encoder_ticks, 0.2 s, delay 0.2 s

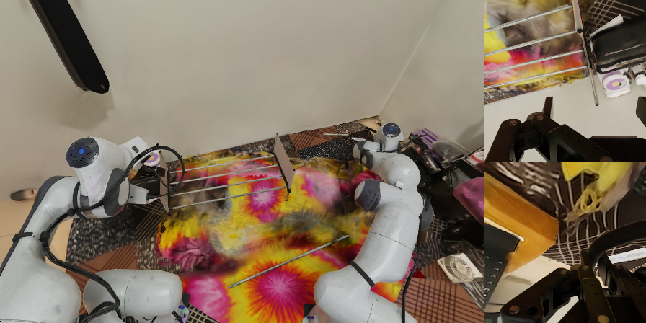R joints -26 65 5 -58 -17 156 20, 833 -667 83, 47 -29 -83, 54 84 1, 14. L joints 2 -62 8 -160 5 127 5, 353 364 391, 48 1 -88, 0 100 1, 88. Camera -117 6 1064, 63 4 -77, 7 -100 0
1752,2785,2100,1391,1849,3817,2277,14,2076,1339,2139,227,2106,3492,2100,88

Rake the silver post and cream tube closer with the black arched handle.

1768,2842,2078,1440,1845,3821,2307,0,2076,1339,2139,227,2106,3492,2100,88
